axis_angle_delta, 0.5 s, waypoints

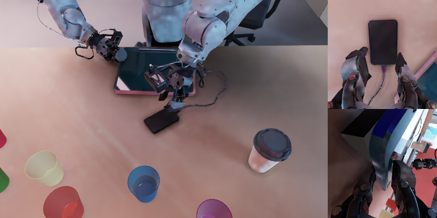R 228 -171 23, 36 80 -48, 12 47 88, 26. L 510 9 77, 29 -39 -87, -83 -56 -3, 43. Camera 966 4 597, -64 -1 -77, 0 100 -1

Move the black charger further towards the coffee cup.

right position: 0.0 0.0 0.0; rotation: 0.16 0.94 -0.30 0.2; gripper: 0.0
left position: 1.3 -2.3 -4.7; rotation: 0.07 0.73 0.68 0.1; gripper: 9.1
